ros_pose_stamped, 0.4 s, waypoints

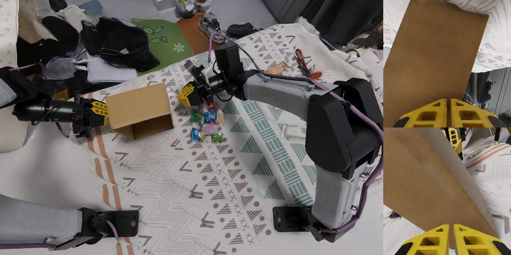R 369 72 102, -36 93 -10, 84 27 -48, 4. L 316 284 114, 12 -86 -50, 92 28 -27, 4. Camera 138 48 551, 29 -1 -96, -2 -100 1
right_pose: {position: {x: 0.3692, y: 0.0718, z: 0.1022}, orientation: {x: -0.560, y: -0.488, z: -0.229, w: 0.629}}
right_gripper: {position: 0.0039}
left_pose: {position: {x: 0.3160, y: 0.2840, z: 0.1142}, orientation: {x: 0.460, y: 0.732, z: -0.386, w: 0.321}}
left_gripper: {position: 0.0035}

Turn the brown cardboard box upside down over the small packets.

right_pose: {position: {x: 0.3681, y: 0.0730, z: 0.1004}, orientation: {x: -0.562, y: -0.490, z: -0.231, w: 0.625}}
right_gripper: {position: 0.0036}
left_pose: {position: {x: 0.3050, y: 0.2864, z: 0.1114}, orientation: {x: 0.448, y: 0.746, z: -0.401, w: 0.285}}
left_gripper: {position: 0.0036}
